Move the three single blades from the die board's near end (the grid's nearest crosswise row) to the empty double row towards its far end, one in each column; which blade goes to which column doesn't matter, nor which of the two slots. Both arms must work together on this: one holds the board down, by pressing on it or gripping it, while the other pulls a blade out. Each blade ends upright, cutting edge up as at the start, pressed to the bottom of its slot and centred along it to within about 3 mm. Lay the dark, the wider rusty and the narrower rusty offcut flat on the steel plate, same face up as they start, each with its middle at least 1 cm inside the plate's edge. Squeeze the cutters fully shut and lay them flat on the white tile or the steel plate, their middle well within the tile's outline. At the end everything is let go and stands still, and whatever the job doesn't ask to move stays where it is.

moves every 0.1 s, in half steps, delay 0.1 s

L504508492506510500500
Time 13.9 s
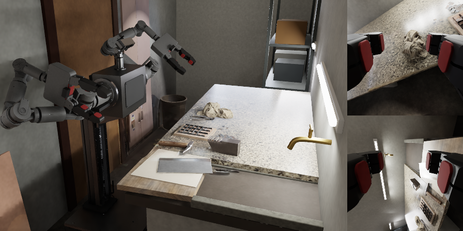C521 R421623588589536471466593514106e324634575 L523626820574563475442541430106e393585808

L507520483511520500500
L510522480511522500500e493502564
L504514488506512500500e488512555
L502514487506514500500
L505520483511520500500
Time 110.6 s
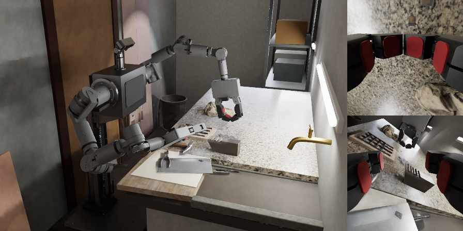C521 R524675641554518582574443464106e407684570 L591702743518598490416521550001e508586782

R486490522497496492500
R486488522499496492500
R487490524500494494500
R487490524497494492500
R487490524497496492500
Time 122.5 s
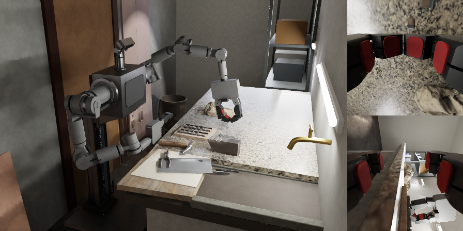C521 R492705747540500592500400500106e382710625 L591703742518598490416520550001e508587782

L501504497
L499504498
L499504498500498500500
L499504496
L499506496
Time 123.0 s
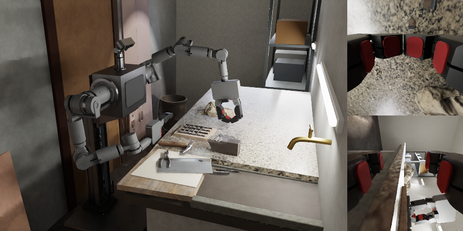C521 R492705747540500592500400500106e382710625 L591703742517598491415520549001e509589781

L501506496
L501504496503498501500e506514492
L499502498e504512494
L497504499
L499504496
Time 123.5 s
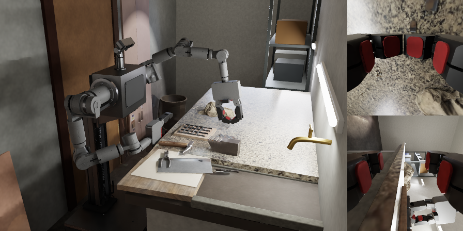C521 R492705747540500592500400500106e382710625 L591704741517598492415519549001e509590780

L501506496
L501506496
L501504497
L501504496
L499504496501498502500
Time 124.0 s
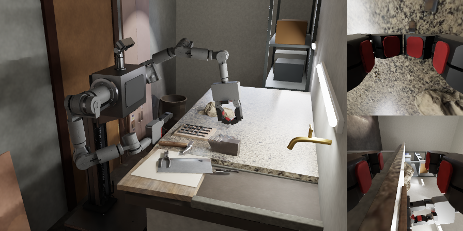C521 R492705747540500592500400500106e382710625 L590706740517598492415518549001e510591779

L499504498
L499504498
L501504497
L501504497
L499506498
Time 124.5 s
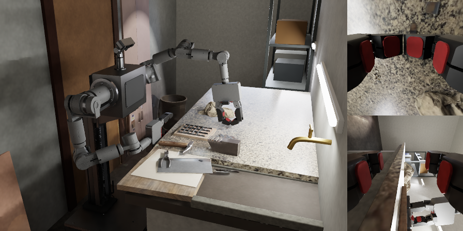C521 R492705747540500592500400500106e382710625 L591707739516598492414518548001e511593779

L499506496
L499506496
L501504497
L501504497
L499506498
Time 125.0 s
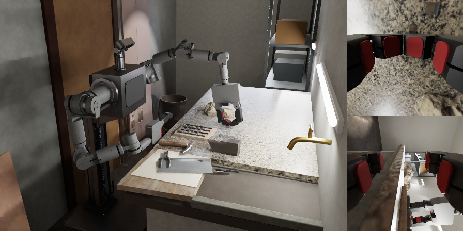C521 R492705747540500592500400500106e382710625 L590708739516598493414518548001e511594779

L499504498
L499504498501498502500
L500506500e505512496
L500508500
L500506500
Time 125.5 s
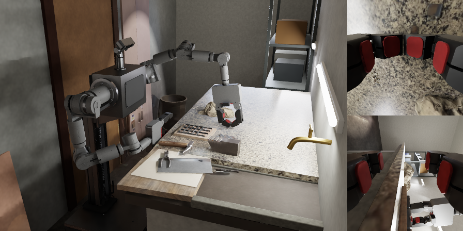C521 R492705747540500592500400500106e382710625 L591709738516598493414517547001e512595778

L500504500
L499504498
L499506498
L500506500
L500504500
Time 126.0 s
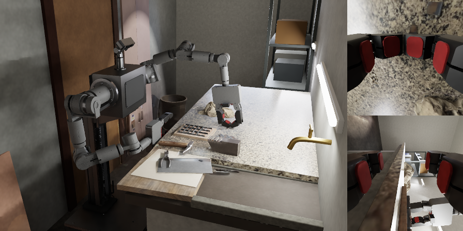C521 R492705747540500592500400500106e382710625 L590710738515599493414517547001e512596778

L500504500
L500506500
L500500500
L500500500
hold
